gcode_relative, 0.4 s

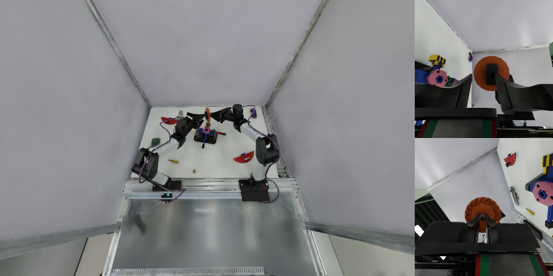R 429 -18 271, 47 86 -19, -43 4 -90, 12. L 411 47 262, 86 -51 -8, -1 -18 98, 57. Camera -146 2 970, 49 1 -87, -1 -100 -2

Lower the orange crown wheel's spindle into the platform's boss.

T1 G91 G1 X-1.5 Y1.1 Z0.7 A0.0 B-0.2 C0.3 S0.0
T2 G91 G1 X-14.7 Y8.9 Z1.1 A0.0 B0.2 C0.1 S58.2
